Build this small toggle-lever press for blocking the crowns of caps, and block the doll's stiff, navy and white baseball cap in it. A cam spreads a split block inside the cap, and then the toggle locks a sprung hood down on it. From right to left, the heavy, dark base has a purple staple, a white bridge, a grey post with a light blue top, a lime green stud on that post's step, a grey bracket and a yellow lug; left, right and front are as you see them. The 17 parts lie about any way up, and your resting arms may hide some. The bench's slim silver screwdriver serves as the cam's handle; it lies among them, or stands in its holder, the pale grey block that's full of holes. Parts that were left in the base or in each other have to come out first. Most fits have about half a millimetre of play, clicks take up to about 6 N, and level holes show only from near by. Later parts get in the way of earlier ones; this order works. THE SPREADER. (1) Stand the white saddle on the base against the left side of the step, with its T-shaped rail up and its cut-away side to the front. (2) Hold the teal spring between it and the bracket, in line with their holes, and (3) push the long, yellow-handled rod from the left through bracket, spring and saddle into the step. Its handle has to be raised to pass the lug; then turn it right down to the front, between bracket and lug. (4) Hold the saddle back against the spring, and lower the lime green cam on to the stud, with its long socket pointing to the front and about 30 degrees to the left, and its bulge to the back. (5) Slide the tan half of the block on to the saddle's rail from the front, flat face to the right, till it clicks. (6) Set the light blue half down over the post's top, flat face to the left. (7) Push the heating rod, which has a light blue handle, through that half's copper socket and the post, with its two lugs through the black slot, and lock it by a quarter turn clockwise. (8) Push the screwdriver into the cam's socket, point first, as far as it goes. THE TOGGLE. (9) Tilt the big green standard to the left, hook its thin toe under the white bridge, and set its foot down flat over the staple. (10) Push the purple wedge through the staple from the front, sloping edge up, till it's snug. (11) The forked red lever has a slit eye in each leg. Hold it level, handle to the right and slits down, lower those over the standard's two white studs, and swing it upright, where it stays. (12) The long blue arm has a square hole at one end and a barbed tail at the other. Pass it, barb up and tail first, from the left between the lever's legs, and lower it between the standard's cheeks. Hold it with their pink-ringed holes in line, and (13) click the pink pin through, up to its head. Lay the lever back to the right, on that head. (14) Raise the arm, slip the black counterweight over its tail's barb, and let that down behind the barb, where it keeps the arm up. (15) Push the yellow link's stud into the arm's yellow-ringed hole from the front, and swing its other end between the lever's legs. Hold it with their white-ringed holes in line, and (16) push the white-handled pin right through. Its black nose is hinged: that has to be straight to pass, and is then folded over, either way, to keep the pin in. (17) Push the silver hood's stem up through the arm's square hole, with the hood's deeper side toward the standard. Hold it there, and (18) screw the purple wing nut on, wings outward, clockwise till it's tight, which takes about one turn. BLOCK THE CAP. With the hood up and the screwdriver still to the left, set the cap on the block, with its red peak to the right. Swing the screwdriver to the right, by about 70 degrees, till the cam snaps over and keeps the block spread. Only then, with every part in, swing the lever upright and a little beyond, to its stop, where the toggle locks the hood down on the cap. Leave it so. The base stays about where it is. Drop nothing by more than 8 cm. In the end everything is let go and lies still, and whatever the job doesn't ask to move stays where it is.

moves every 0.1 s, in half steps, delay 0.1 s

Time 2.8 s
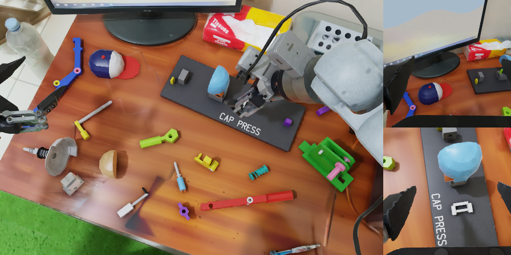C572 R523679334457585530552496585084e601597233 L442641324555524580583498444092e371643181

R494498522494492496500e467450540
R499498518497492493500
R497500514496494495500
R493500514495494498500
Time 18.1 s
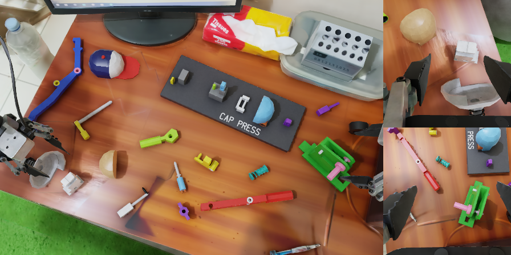C572 R567652288455587519544503590083e618570186 L432689291548583472443505418058e352589243

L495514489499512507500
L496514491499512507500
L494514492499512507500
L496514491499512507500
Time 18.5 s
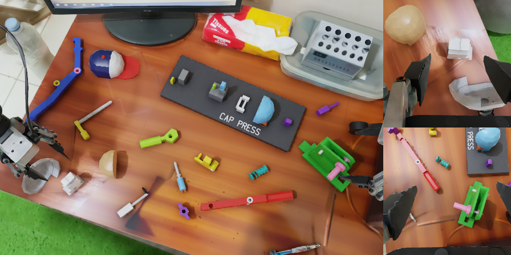C572 R567652288455587519543502590083e618568186 L431692289540585467435501424058e355586249

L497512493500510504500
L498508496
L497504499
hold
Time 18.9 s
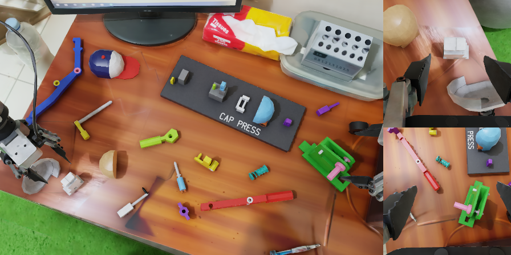C572 R567652288455587519544502590083e618568186 L431694288537586465432500427058e356584252

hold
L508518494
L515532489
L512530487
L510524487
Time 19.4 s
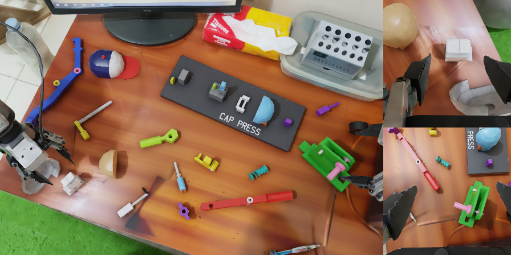C572 R567652288455587519544502590083e618568186 L433698287537586465432500427058e358584255

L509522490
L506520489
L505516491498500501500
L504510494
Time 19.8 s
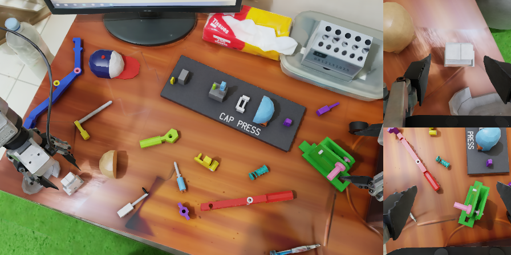C572 R567652288455587519544502590083e618568186 L434702286537586465432500427058e359584257

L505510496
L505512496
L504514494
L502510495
